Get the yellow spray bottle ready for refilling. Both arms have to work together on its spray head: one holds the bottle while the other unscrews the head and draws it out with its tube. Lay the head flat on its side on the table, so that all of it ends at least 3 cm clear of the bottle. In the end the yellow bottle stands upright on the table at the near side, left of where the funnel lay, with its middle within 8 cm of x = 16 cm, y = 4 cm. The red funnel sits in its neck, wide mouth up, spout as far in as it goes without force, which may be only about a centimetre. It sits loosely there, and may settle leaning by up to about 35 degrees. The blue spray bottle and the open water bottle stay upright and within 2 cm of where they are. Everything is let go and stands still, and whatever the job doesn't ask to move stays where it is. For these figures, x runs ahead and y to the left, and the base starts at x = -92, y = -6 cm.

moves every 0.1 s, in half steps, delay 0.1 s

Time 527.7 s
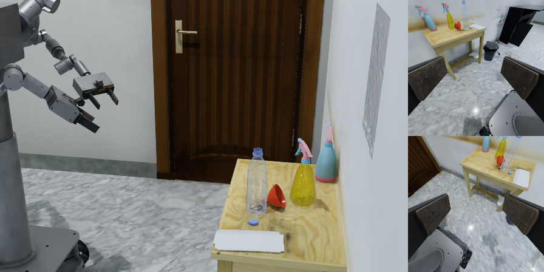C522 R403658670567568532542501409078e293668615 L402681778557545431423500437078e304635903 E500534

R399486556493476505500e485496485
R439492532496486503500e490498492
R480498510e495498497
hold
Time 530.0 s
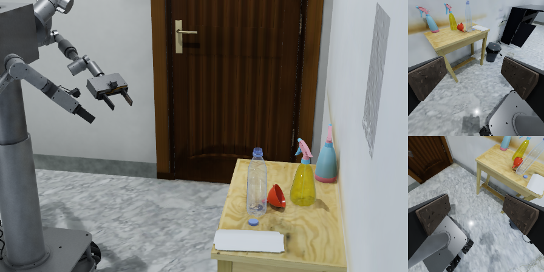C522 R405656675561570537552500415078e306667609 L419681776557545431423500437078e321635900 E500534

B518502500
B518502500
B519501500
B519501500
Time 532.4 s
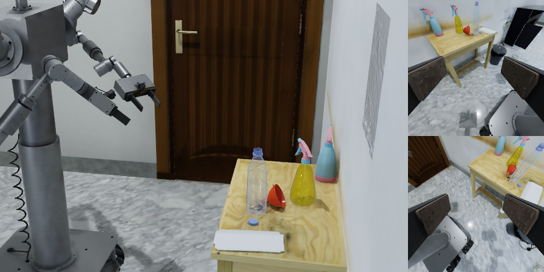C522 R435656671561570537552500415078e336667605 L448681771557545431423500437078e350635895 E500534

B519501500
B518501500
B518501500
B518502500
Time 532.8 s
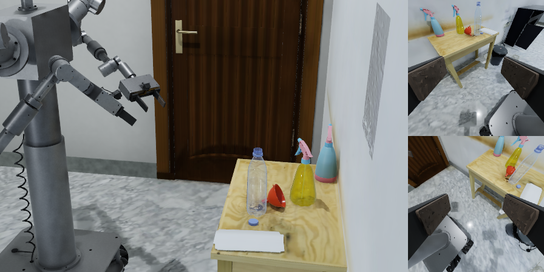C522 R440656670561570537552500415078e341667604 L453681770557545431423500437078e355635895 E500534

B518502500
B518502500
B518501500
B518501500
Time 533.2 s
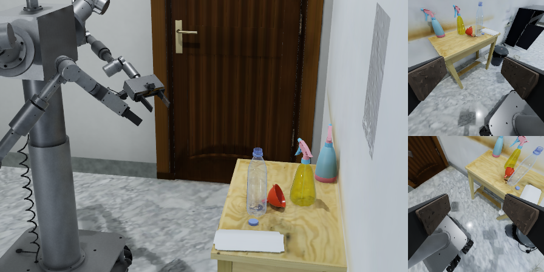C522 R444656669561570537552500415078e346667603 L458681770557545431423500437078e360635894 E500534

B519501500
B519501500
B519502500
B519502500
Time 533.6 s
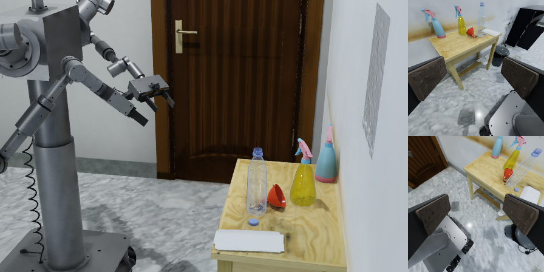C522 R449656668561570537552500415078e351667602 L463681769557545431423500437078e365635893 E500534

B518502500
B518501500
B518501500
B518501500
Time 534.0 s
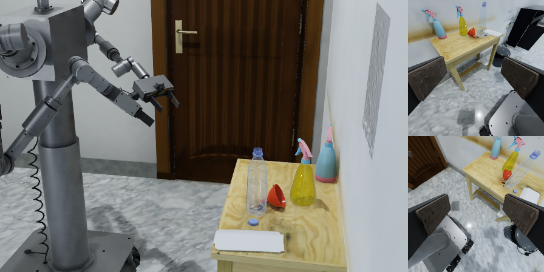C522 R454656667561570537552500415078e356667602 L468681768557545431423500437078e370635892 E500534

B519501500
B519502500
B518502500
B518502500
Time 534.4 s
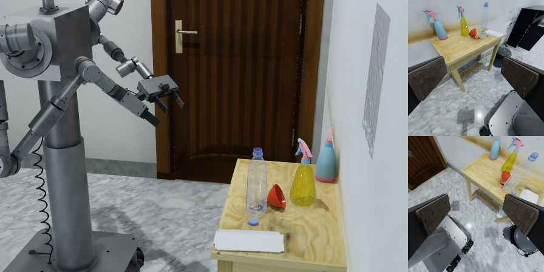C522 R459656667561570537552500415078e360667601 L473681767557545431423500437078e375635892 E500534

B518502500
B518501500
B519501500
B519501500
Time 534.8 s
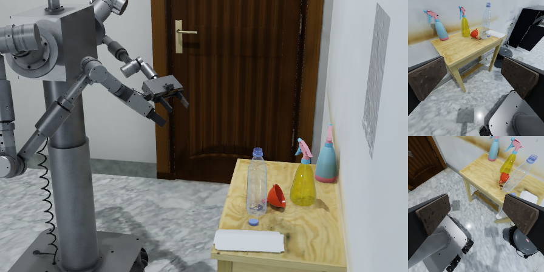C522 R464656666561570537552500415078e365667600 L478681767557545431423500437078e380635891 E500534

B519501500
B518502500
B518502500
B518502500
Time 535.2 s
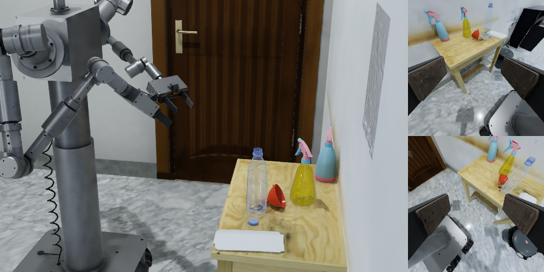C522 R469656665561570537552500415078e370667599 L483681766557545431423500437078e385635890 E500534

B518501500
B519501500
B519501500
B519501500
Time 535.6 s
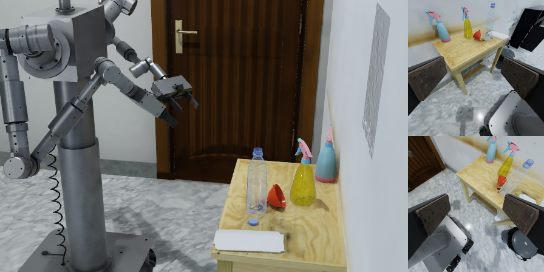C522 R474656664561570537552500415078e375667599 L488681765557545431423500437078e390635889 E500534

B518502500
B518502500
B518502500
B518501500
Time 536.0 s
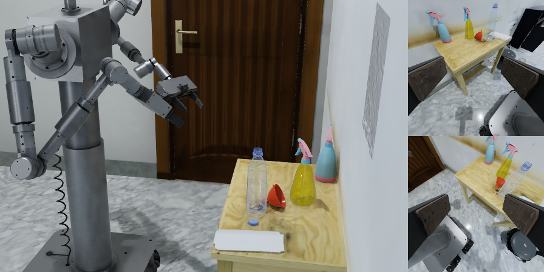C522 R479656664561570537552500415078e380667598 L493681764557545431423500437078e395635889 E500534

B519501500
B519501500
B519501500
B518502500
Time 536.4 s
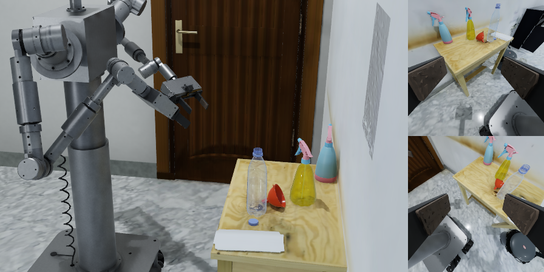C522 R484656663561570537552500415078e385667597 L498681764557545431423500437078e400635888 E500534

B518502500
B518502500
B518501500
B519501500
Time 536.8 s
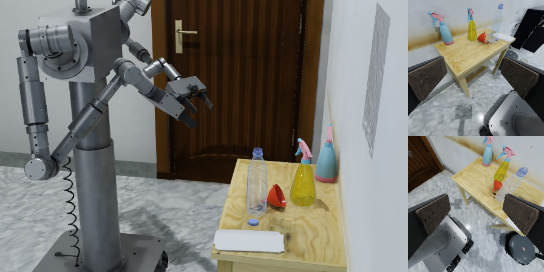C522 R489656662561570537552500415078e390667596 L503681763557545431423500437078e404635887 E500534

B519501500
B519501500
B518502500
B518502500
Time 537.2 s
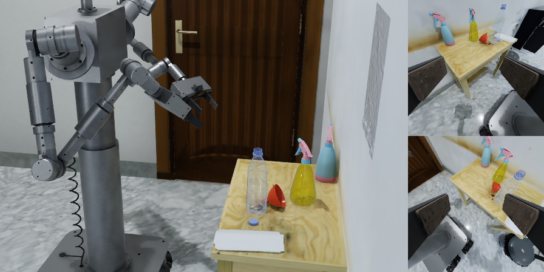C522 R494656661561570537552500415078e395667596 L508681762557545431423500437078e409635886 E500534

B518502500
B518501500
B519501500
B519501500
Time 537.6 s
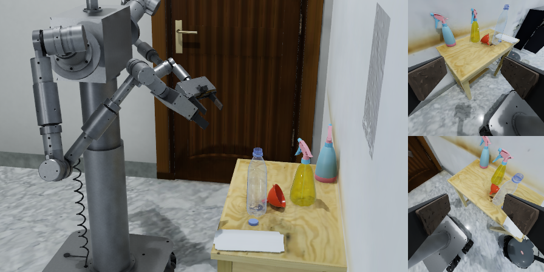C522 R499656661561570537552500415078e400667595 L512681761557545431423500437078e414635886 E500534

B519501500
B518502500
B518502500
B518502500
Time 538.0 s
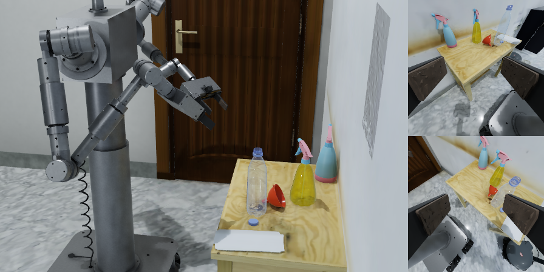C522 R504656660561570537552500415078e405667594 L517681761557545431423500437078e419635885 E500534

B518501500
B519501500
B519501500
B519502500
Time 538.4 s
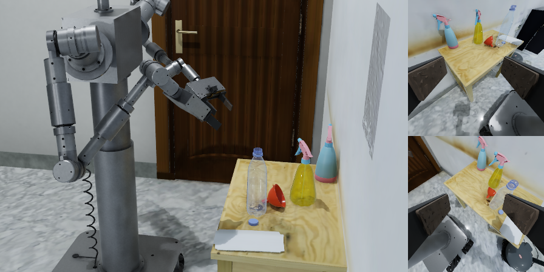C522 R509656659561570537552500415078e410667593 L522681760557545431423500437078e424635884 E500534

B518502500
B518502500
B518501500
B518501500
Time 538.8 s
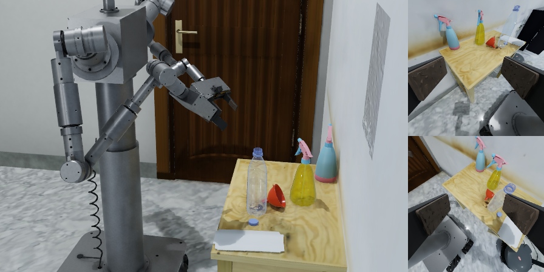C522 R514656658561570537552500415078e415667593 L527681759557545431423500437078e429635883 E500534

B519501500
B519501500
B519502500
B519502500
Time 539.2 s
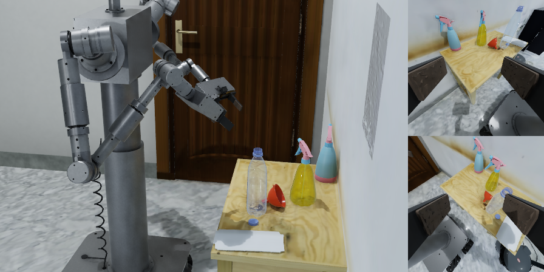C522 R519656658561570537552500415078e420667592 L532681758557545431423500437078e434635883 E500534

B518502500
B518501500
B518501500
B518501500
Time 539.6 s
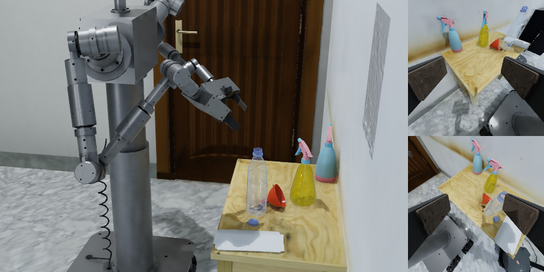C522 R523656657561570537552500415078e425667591 L537681758557545431423500437078e439635882 E500534

B518501500
B519502500
B519502500
B519502500
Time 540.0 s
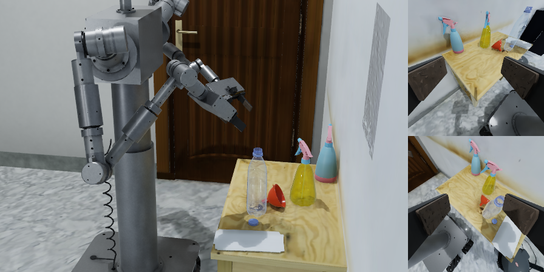C522 R528656656561570537552500415078e429667590 L542681757557545431423500437078e444635881 E500534

B519501500
B518501500
B518501500
B518501500
